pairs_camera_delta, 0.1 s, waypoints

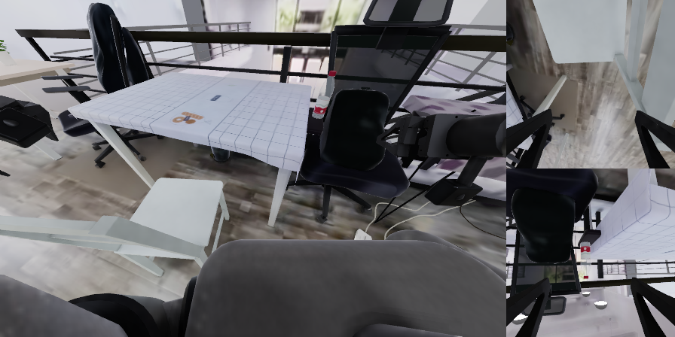R 322 -60 303, 2 -14 99, -100 -5 1, 89. L -441 -31 276, -17 54 82, -18 81 -56, 89. Base. Camera 332, 0 -69 -73

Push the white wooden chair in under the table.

L: position x=+0 y=+0 z=+0 rotation rx=+0.0 ry=+0.0 rz=+0.0 grip=-1 | base forward=-12 left=-5 turn_left=+1.7
